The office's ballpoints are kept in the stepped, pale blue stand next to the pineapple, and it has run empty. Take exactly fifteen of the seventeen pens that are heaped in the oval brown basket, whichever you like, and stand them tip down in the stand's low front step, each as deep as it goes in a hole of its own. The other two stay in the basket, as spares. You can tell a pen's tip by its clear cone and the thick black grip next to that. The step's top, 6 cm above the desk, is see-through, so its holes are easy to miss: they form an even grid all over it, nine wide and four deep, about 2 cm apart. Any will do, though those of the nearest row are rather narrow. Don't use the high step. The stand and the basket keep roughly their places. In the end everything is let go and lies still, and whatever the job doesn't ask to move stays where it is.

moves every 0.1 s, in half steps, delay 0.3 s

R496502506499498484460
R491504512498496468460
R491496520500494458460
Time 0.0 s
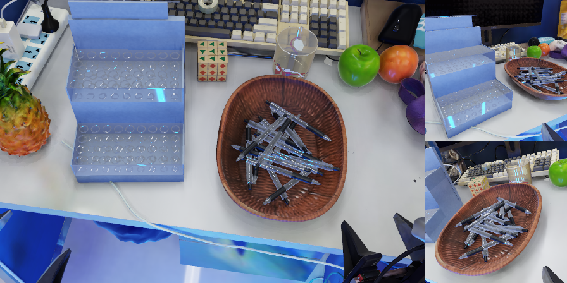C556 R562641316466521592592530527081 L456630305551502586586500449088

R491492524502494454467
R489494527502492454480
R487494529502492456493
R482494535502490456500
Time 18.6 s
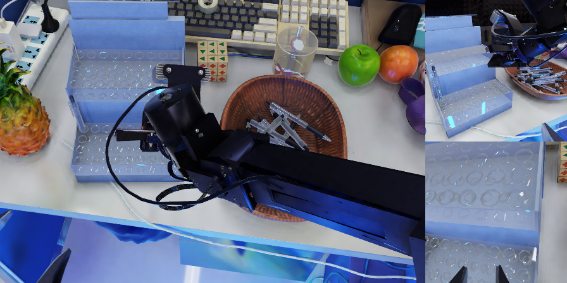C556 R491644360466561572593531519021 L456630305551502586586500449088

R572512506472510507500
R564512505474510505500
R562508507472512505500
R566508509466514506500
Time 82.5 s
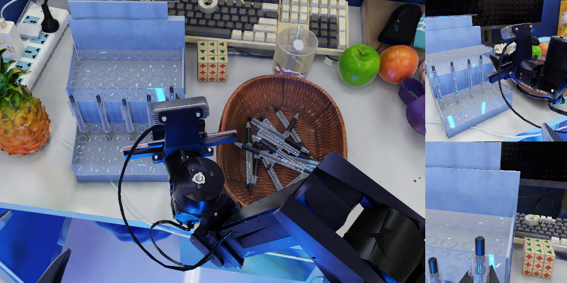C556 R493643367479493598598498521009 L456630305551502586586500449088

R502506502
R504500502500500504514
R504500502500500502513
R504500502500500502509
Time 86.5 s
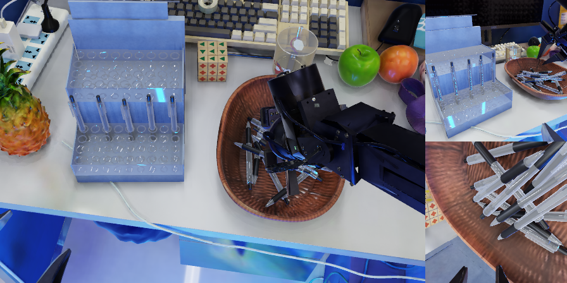C556 R532650356484582555508557418021 L456630305551502586586500449088

R517508487470532508500
R517506487468534506500
R517506487468534506500
R519506485468534504500
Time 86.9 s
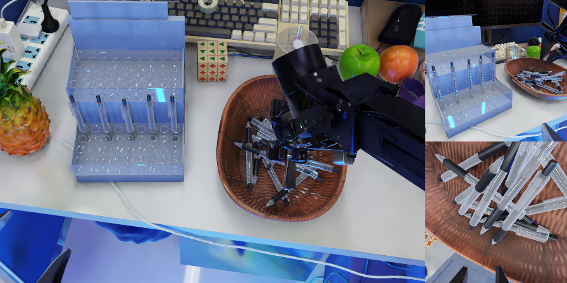C556 R534651356487590541484539409021 L456630305551502586586500449088

R517506485468534504500
R517506483474530503500
R519506483476526501500
R515502487484516499500
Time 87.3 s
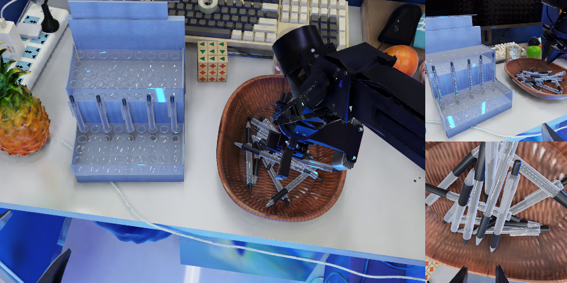C556 R536651356489595528465523409021 L456630305551502586586500449088

R509502488492506498500
R504500490
R504500490
R504502490
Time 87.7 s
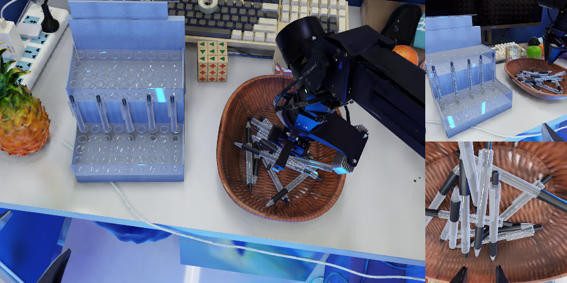C556 R538652355491597521455515412021 L456630305551502586586500449088

R504500490
R504500492
R502500496
hold
hold
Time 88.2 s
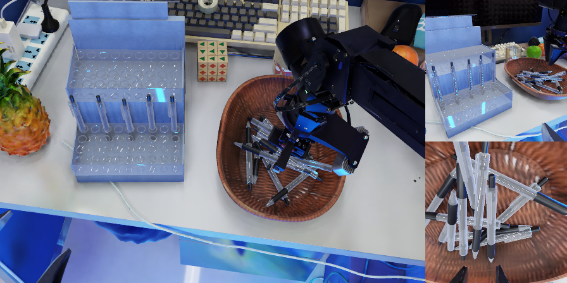C556 R538652354491598520455514412021 L456630305551502586586500449088

hold
hold
R510510493504502494500
R517524485509502486500
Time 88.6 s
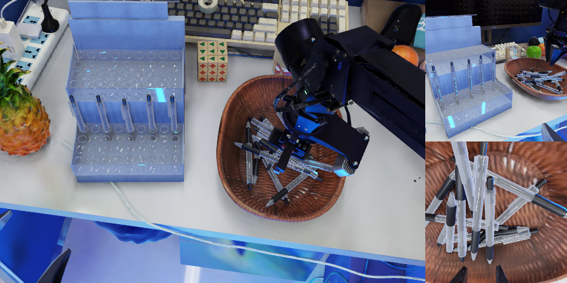C556 R538652354492598520455514412021 L456630305551502586586500449088

R518540491515502483500
R516550501517500481500
R511546513513500487500
R505540520508502494500
R501534520
